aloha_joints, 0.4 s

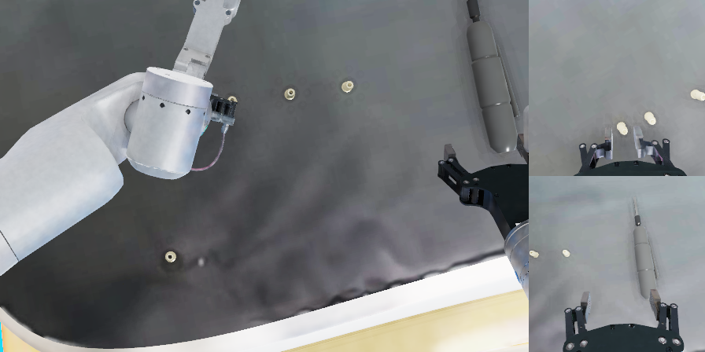R joints -8 20 0 -127 28 61 -10, 466 -232 928, 82 10 -56, 14 -99 2, 71. L joints -70 22 85 -77 -116 41 57, 563 78 855, 47 -2 -88, -25 -96 -11, 26. Camera 169 4 1776, 31 0 -95, -1 -100 0
[-1.230, 0.391, 1.491, -1.344, -2.026, 0.716, 0.996, 0.37, -0.133, 0.350, -0.005, -2.214, 0.497, 1.058, -0.183, 1.00]

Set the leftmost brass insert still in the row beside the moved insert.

[-1.210, 0.374, 1.507, -1.303, -1.988, 0.703, 0.953, 0.38, -0.133, 0.350, -0.005, -2.214, 0.497, 1.058, -0.183, 1.00]
